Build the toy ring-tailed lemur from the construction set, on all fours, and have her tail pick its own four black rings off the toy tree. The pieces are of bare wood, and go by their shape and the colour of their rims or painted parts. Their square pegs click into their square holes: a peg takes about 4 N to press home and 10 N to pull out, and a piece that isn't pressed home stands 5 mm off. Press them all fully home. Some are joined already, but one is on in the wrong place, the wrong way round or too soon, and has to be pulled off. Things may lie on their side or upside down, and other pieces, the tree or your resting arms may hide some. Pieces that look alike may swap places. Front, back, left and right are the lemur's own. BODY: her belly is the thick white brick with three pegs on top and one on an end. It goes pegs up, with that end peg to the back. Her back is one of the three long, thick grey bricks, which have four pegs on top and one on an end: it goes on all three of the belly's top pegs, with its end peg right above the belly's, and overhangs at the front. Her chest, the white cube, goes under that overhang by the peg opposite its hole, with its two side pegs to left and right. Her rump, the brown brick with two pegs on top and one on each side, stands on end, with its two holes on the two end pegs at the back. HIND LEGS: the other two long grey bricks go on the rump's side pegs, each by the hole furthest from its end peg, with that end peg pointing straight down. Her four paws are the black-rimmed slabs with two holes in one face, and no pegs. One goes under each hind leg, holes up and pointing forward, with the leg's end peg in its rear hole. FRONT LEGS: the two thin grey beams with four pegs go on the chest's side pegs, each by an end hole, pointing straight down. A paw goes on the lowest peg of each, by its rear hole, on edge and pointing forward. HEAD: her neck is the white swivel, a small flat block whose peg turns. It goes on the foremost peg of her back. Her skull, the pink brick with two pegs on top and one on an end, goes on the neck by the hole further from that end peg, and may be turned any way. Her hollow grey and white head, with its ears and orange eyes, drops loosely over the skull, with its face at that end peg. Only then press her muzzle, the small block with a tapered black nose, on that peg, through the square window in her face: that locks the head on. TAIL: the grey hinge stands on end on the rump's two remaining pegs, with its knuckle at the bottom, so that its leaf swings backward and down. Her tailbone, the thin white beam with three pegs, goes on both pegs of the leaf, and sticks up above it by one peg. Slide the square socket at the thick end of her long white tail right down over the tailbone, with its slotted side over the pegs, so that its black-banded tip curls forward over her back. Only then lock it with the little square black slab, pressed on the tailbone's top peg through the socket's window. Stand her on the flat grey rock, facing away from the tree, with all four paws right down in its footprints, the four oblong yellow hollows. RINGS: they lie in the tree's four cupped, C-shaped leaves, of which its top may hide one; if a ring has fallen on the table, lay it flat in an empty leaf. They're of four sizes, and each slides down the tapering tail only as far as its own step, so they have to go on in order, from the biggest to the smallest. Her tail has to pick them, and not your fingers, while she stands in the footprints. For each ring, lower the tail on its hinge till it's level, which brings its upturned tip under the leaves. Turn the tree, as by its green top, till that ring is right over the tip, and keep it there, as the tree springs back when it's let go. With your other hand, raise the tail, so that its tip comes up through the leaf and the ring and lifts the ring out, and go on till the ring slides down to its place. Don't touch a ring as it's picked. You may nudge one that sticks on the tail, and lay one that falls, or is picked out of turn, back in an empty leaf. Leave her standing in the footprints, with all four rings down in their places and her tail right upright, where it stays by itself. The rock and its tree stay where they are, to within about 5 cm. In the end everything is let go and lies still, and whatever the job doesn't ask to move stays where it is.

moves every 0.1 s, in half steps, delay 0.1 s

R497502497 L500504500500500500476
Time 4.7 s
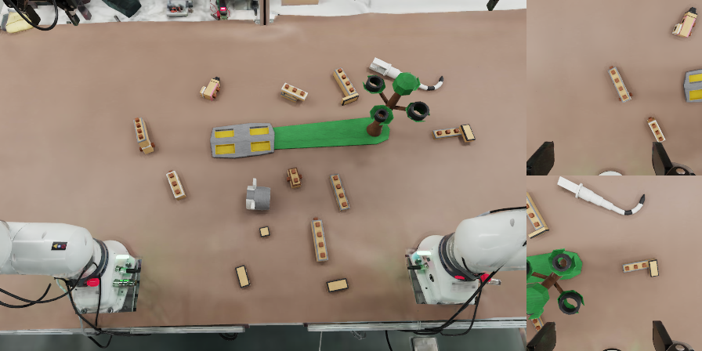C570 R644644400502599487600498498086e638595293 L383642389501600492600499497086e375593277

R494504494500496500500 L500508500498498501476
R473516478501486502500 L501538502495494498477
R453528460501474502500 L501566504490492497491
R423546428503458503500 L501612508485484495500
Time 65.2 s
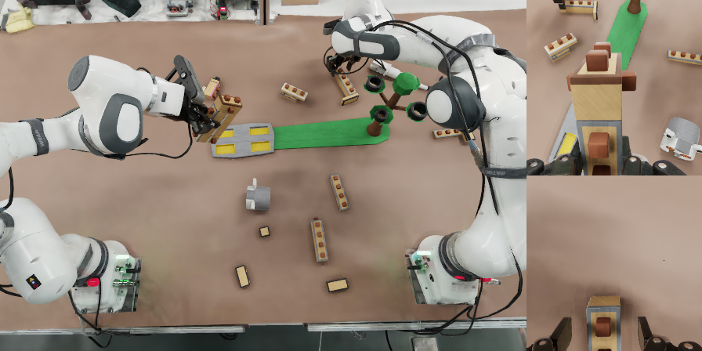C570 R575755446502600498592499539062e614643344 L468691356554582518539494408031e363594262

R492516507
R492516507
R492516507
R494514506
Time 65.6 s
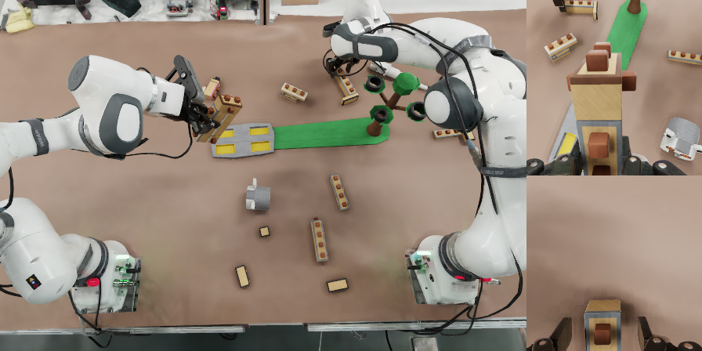C570 R575758446502600498592499539062e614644344 L468691356554582518539494408031e363594262

R494512506
R494510506
R495506508
R493504509
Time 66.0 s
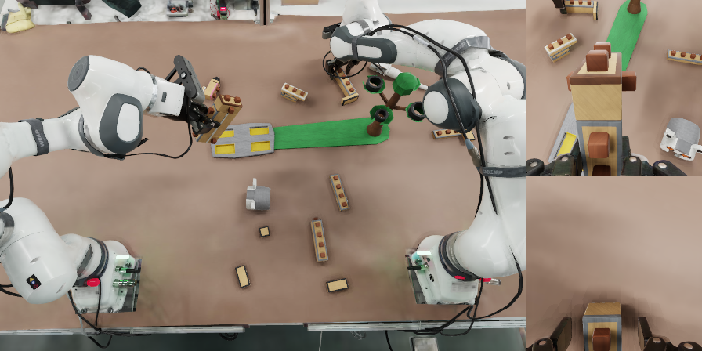C570 R575760446502600498592499539062e614645344 L468691356554582518539494408031e363594262

R493502509
R494500506
R494500506
R493500505
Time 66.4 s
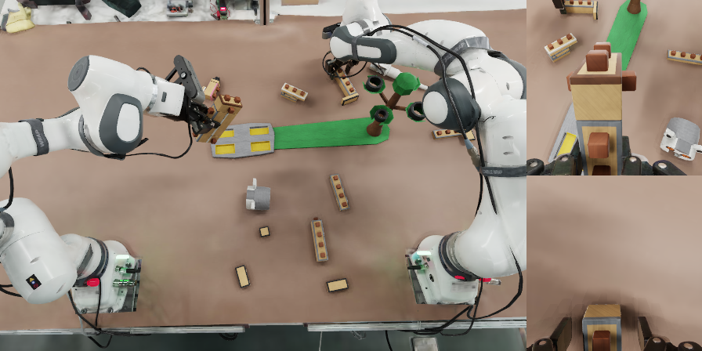C570 R575760446502600498592499539062e613645345 L468691356554582518539494408031e363594262

R493500505
R493502505
R493502505
R493502505
R493502505
R493500505
R495500504
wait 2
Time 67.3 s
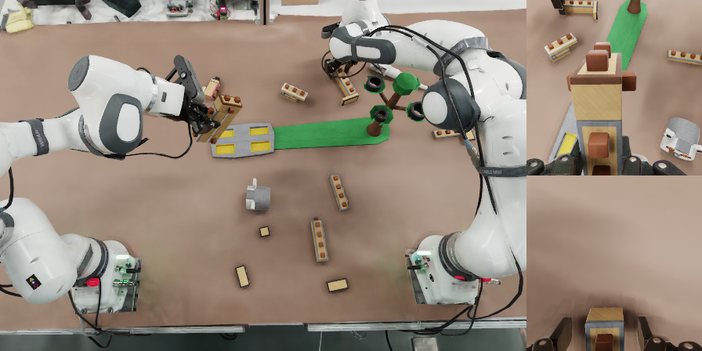C570 R574760447501600499592499539062e613646345 L468691356554582518539494408031e363594262

hold
R503500501503500501460
R502502499502500499460
R503502497500500500460
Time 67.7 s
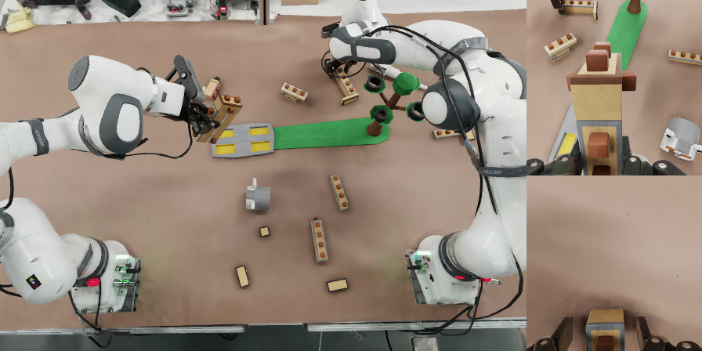C570 R574760447501600500592499539052e613646345 L468691356554582518539494408031e363594262

R502502495500500500460
R503502497500500500469
R503502497500500500469
R503502497500500500469
